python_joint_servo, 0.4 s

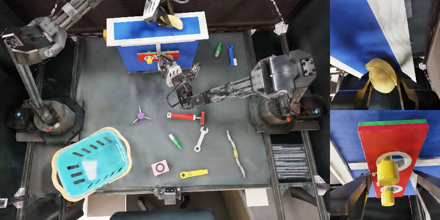R joints -1 27 22 69 -73 51, 202 21 165, 90 44 0, 0 0 -100, 50. L joints 44 26 -34 146 -76 -121, 288 -26 259, -20 -61 -77, 96 -29 -1, 30. Camera -182 14 814, 25 -1 -97, -5 -100 -1
right.servo_j([-0.018, 0.466, 0.379, 1.204, -1.272, 0.895])
right.gripper.move(0.050)
left.servo_j([0.760, 0.450, -0.585, 2.545, -1.321, -2.104])
left.gripper.move(0.030)

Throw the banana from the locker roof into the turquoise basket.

right.servo_j([-0.026, 0.447, 0.388, 1.201, -1.267, 0.887])
right.gripper.move(0.038)
left.servo_j([0.760, 0.465, -0.663, 2.556, -1.377, -2.142])
left.gripper.move(0.020)
